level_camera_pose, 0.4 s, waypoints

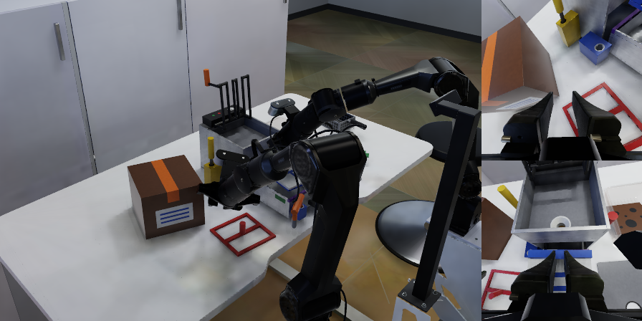R 90 638 1106, -49 77 41, 74 11 67, 12. L -49 685 943, -35 73 58, 93 33 14, 31. Camera 762, 0 52 86, 100 0 0
R522659526451577541574511567012 L488671486465573558593533514031

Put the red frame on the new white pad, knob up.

R522660526451577542573510567000 L494672477485590542599517499030
